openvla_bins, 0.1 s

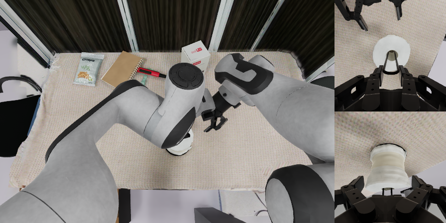R 131 41 804, -58 62 53, 54 78 -32, 85. L 41 49 683, 1 37 93, 27 89 -36, 28. Camera 901, -2 -37 -93

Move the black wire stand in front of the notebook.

128 128 128 128 128 128 255 125 124 120 128 128 128 0
